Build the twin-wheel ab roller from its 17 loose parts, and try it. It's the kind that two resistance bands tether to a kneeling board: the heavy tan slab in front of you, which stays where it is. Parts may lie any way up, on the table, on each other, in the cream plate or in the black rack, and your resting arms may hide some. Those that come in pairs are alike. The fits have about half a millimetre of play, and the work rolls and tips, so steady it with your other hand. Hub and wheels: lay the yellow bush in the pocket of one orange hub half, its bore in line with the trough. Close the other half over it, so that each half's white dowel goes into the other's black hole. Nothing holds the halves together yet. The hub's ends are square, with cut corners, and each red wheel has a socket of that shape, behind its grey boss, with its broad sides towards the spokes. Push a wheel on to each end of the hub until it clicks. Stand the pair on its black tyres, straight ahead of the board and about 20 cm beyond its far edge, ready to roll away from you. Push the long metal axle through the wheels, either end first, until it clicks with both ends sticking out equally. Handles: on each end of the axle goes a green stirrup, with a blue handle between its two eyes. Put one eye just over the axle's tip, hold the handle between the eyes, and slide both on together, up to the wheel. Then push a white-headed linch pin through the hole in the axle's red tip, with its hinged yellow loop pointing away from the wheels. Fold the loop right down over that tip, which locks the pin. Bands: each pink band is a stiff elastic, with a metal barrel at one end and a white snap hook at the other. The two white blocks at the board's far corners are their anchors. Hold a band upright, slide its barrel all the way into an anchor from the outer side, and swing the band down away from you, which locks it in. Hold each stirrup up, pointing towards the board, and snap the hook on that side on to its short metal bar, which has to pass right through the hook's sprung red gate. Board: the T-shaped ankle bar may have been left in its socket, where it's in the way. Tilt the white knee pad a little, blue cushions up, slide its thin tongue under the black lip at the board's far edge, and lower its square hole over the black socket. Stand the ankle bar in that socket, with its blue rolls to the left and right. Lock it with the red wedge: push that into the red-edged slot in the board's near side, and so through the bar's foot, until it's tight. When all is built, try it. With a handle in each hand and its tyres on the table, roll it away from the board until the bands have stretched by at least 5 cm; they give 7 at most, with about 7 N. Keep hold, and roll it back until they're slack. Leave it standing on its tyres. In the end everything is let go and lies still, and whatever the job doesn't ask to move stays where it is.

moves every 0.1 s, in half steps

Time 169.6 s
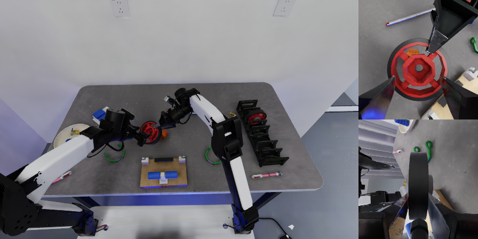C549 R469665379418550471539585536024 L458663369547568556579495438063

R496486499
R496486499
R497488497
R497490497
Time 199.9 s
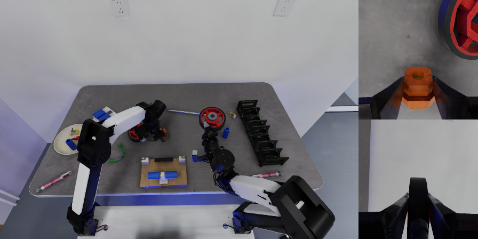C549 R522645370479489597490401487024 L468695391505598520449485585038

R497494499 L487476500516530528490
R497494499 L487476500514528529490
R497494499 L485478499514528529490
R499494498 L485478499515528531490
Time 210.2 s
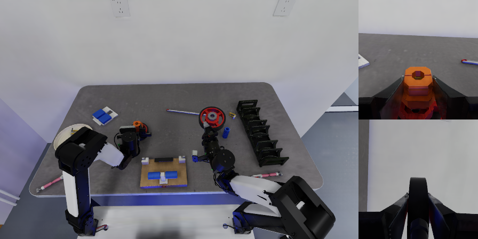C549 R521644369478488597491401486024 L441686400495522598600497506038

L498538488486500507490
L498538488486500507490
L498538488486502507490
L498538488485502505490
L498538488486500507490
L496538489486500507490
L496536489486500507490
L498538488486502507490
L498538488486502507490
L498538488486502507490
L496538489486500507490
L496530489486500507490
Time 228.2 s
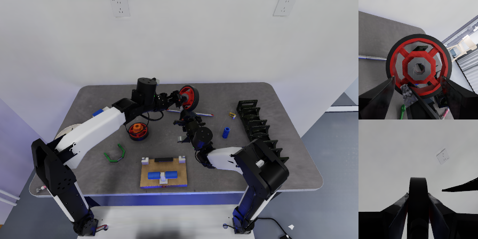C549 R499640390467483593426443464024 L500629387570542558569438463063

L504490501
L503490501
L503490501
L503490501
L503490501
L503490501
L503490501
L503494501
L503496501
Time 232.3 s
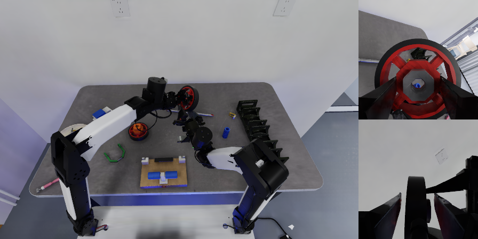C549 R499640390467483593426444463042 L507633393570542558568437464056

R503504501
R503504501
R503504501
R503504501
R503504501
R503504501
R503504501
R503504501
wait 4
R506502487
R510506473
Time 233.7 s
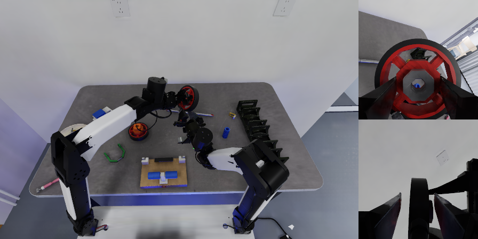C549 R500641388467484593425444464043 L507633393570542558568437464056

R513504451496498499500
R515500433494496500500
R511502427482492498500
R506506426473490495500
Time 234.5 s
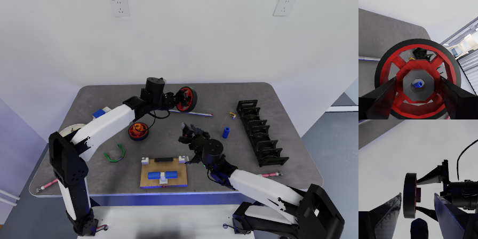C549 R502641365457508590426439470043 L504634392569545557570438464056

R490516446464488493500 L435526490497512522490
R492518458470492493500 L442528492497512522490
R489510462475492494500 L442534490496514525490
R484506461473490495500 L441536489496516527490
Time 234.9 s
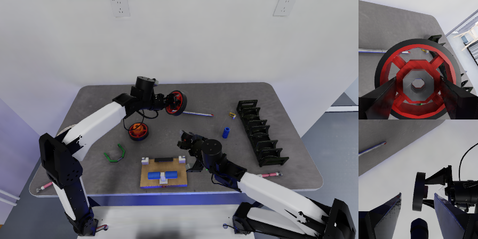C549 R500643356453527584425438477043 L492640391566556551575447461056

R485504463475490496500 L437536490496514525490
R483506463473490495500 L437538490494514525490
R479506463471488495500 L435540489495518527490
R478504465473488496500 L439536487494518525490
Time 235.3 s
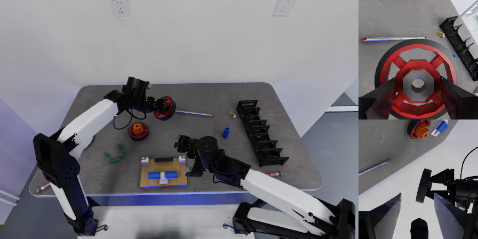C549 R497644351450540577424438483043 L481647391560566545579457457056

R474506469473488496500 L437534490496516525490
R473504469473488496500 L437536490494516525490
R473502471473488496500 L439538489494516525490
R469502472473488496500 L439538489494516525490
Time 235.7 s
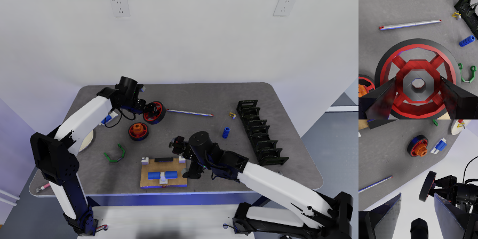C549 R492644346447555565422438489043 L467654389551577537582469451056

R466504474471488495500 L435540489492518526490
R466504476472488497500 L435538490492516526490
R465502478472488497500 L435540490492516526490
R463502479472488497500 L435538489495516527490
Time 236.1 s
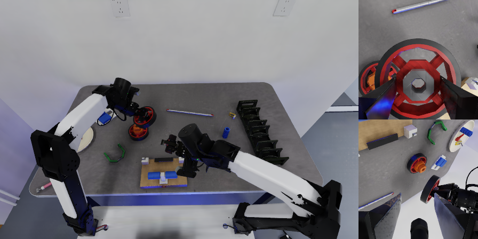C549 R485645343446567551421439495043 L454661389541586530581481445056

R463502479473488496500 L437536488494514525490
R469502483478490497500 L435538489492514526490
R474500486483492500500 L434544487490516527490
R479500488485492499500 L437540488489514525490
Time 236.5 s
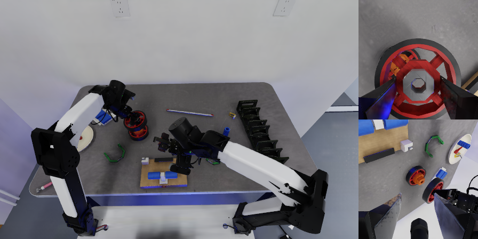C549 R480645342445574540419441498043 L442668388529592525579493439056

R486498490489494499500 L460524488493510515490
R493498492494496502500 L470522487493508511490
R497498492 L475522488493508511490
R497498492 L468524488493508511490
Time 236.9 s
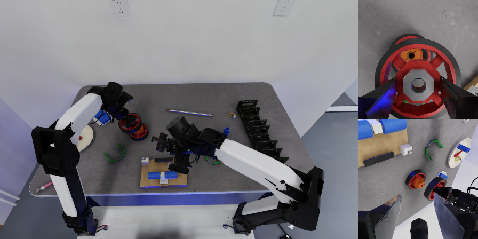C549 R479646342445575537419442499043 L435672388522595523576498435056

R498496494 L473522488492506509490
R496494495 L479520488492506507490
R496494495 L483516489494504506490
R496494495 L489512487493504504490
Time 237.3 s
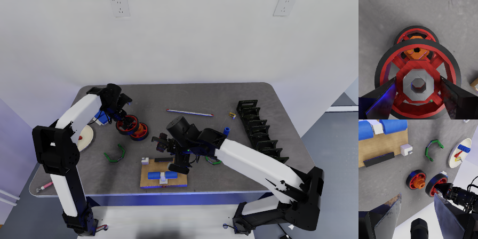C549 R479646342445575537419442499043 L432674388518596522574501433056

R496494495 L492514488494502502490
R496494495 L492516488494502502490
R499494496 L492518490494502502490
R499496496 L493514492
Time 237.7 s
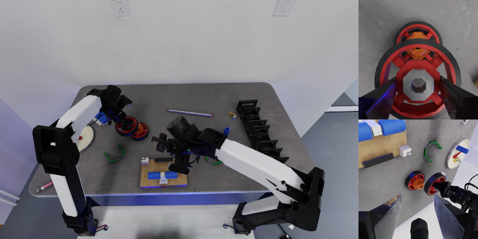C549 R478645341444575536419441499043 L431677387517596521574502432056

L495510491
L497506491
L499504492
L499504490
L499504490
L499504490
L499502492
L499502492
L499502492
L499502492
L499502492
L499502492
L499502492
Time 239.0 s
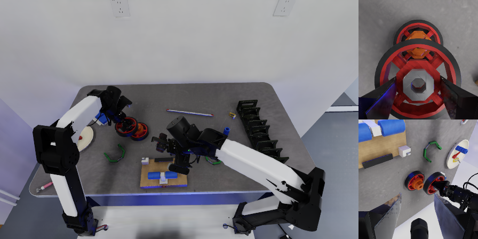C549 R478645341444575536420440499043 L430677387517597520574502432056

L499502492
L500502494
hold
hold
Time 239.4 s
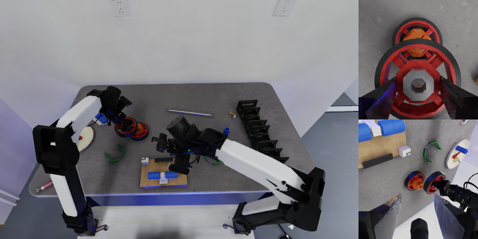C549 R478645341444575536420440499043 L430678386517597519573501432056

hold
hold
hold
L507502508
L515506518
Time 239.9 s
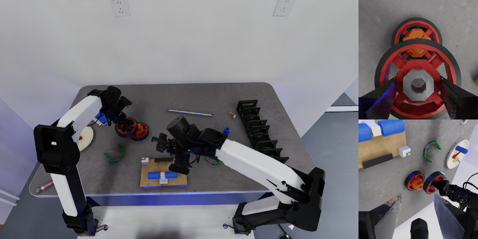C549 R478645341444575536420440499043 L431678387517597518573500432056

L527510529
L533510533
L520504523
L515504520
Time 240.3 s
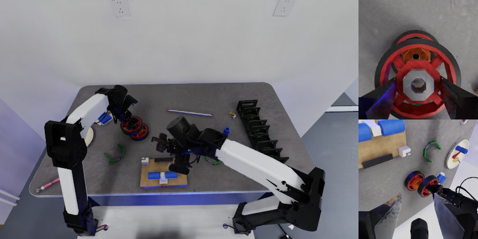C549 R478645341444575536420440499043 L435681392518597518573499431056

L516502522
L520506521
L513504513
L508504512
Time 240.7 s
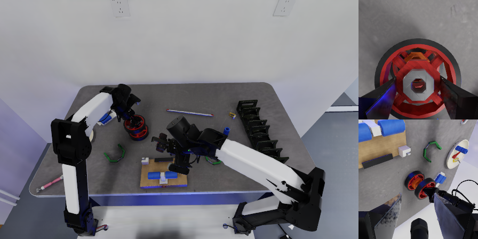C549 R478645341444575536420440499043 L438682395518597518573499431056

L506506513
L508506512
L505508509
L502508506
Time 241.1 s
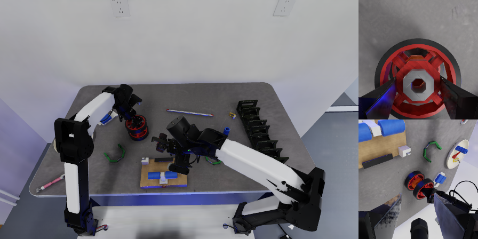C549 R478645341444575536420440499043 L439683396518597518573499432056

L500508506
L499510504
L501506502
L501504502
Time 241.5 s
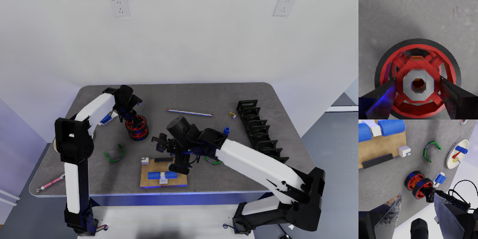C549 R478645341444575536420440499043 L439684396518597518573499432056

hold
hold
hold
hold
hold
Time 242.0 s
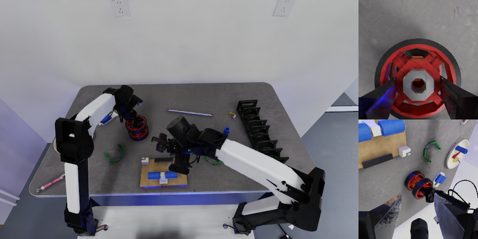C549 R478645341444575536420440499043 L440685397517597518573500432056

hold
hold
hold
L500502500502500499490
L500504500
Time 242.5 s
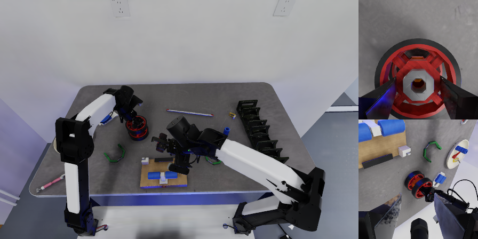C549 R478645341444575536420440499043 L439686397517597518573500432056

L500502500
L501498502
L501498502
L500498500
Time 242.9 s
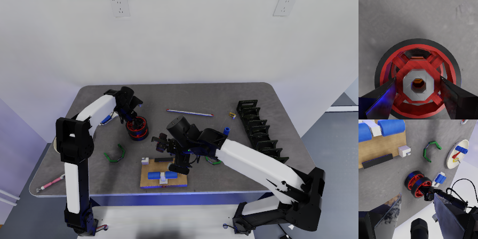C549 R478645341444575536420440499043 L440687397517597519573500432056

L500500500
L500500500
L500500500
L500500500
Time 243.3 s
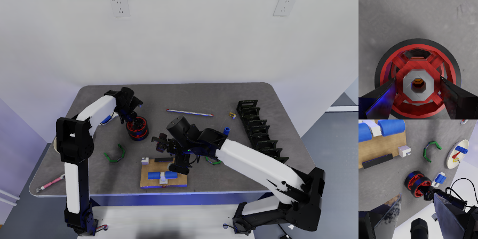C549 R478645341444575536420440499043 L439687397517597519573501432056

L500504500
L500510500
L500512500
L500512500
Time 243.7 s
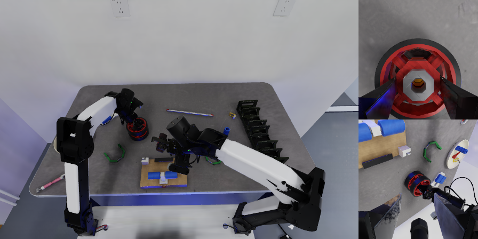C549 R478645341444575536420440499043 L439689397517597519573501432056

L500512500
L500514500
L500510500
L500504500
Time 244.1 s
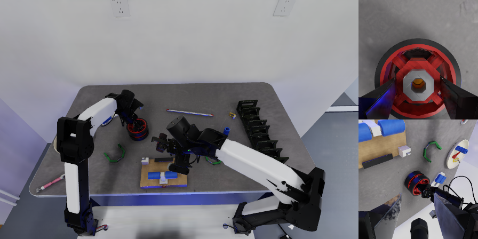C549 R478645341444575536420440499043 L440691397517597520573501432056

hold
L500504500
L500504500
L500504500
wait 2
L500492500
L500480500
L499462498
L499446496
L500444500
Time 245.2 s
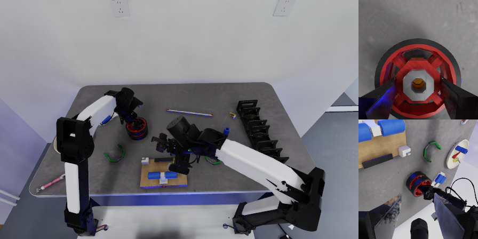C549 R478645341444575536420440499043 L439687396517597518573500432056

L501448502
L500462500
L500472500
L501478502
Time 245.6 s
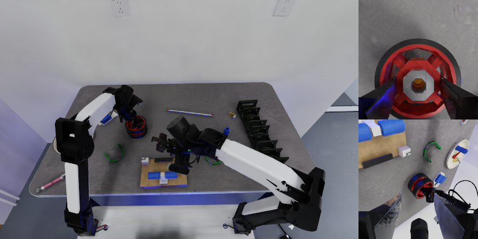C549 R478645341444575536420440499043 L439684396516597517573499432056

L501478504
L501476504
L501478504
L501478504
L501476504
L501478504
L501478504
L501478504
L501478504
L501478504
L501478504
L501478504
L501480504
L501486502
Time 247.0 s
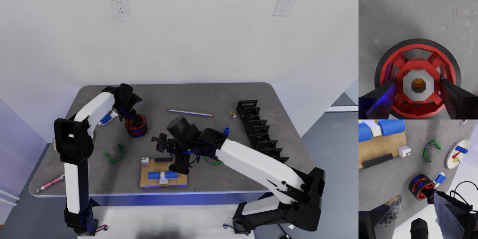C549 R478645341444575536420440499043 L439682397517597519573500432056

L500494500
hold
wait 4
R512502515499504504500 L515486488499500492490
R522506528499506511500 L531478479499500485490
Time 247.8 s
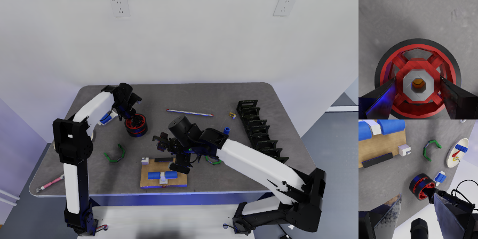C549 R480645342443574537421439500043 L440680396519596519574499432056

R531510542499508515493 L549468464496500476490
R533510546500506519493 L560466458495502472490
R531508542500506519500 L558468459495502472490
R529506541500506519500 L558468459494500470490
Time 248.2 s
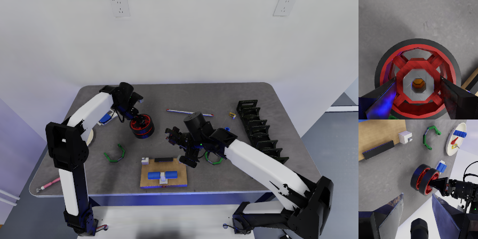C549 R486647350439568540428431506036 L449674389531593517572489432056

R532508544501506521500 L557466462494500470490
R532508544500506519500 L557464463496500470490
R524504534501504516500 L560462460495502468490
R517502526503502514500 L562460460495502468490
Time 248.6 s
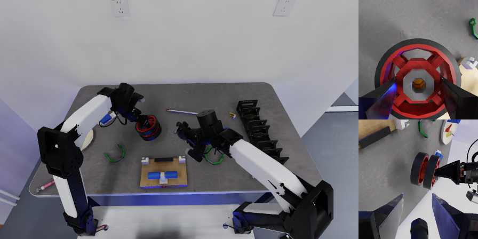C549 R493649359433560543438422510036 L459666381547587515569474433056

R516504522501502510500 L561462462495502468490
R508502512500500506500 L559462463496502470490
R501502504 L554464467497500472490
R499504498 L546470474495500474490
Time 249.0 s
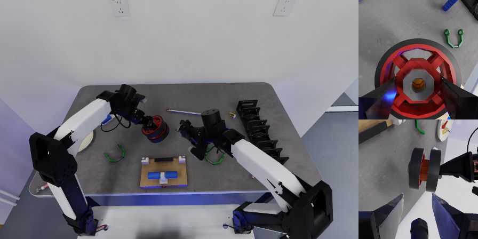C549 R494649361430557544441420510036 L467661375558580514565464433056

L540474480497502478490
R500504500 L533480485498502482490
L528480484499502484490
L525482487499502484490
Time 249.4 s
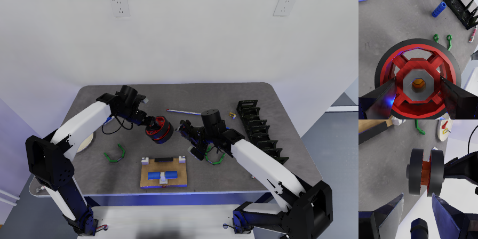C549 R494649361430557544441420510036 L472657371565575513563458435056

L524484490499504485490
L522484490498504488490
L523484488498504488490
L521484488499504485490
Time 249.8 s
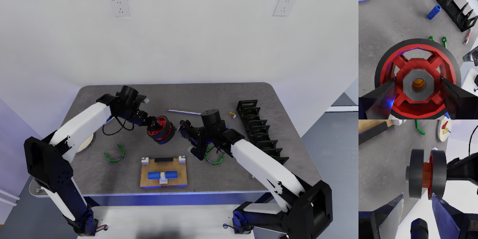C549 R494649361430557544441420510036 L474656370567573513562455435056

L520484491499504485490
L517488494499502490490
L513492495499502492490
L512492498500504494490
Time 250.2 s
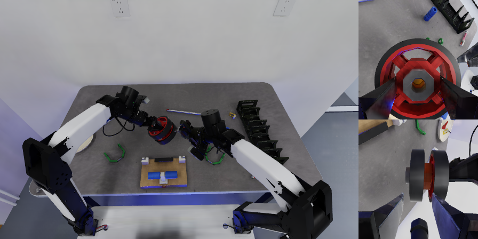C549 R494649361430557543441420510036 L476655369569571513560453435056

L510494499502504493490
L510494499500504494490
L510494499500504494490
L510494499500504494490
L510494499500504494490
L510492499500504494490
L510494499500504494490
L510494499500504494490
L510494499502504493490
L510494499502504493490
R493508504 L511494501502504493490
R484514510499498504500 L510492499500504494490
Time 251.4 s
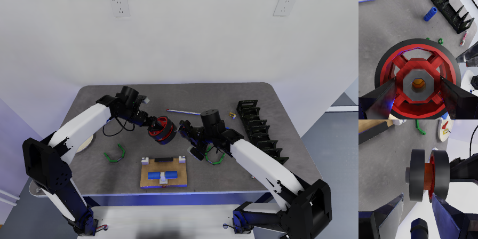C549 R493650361430557543441420510036 L476655369569571513560453435056

R477520514 L510492499500504494490
R477516512500498506500 L510494499500504494490
R479512512 L510494499500504494490
R486506507 L510494499500504494490
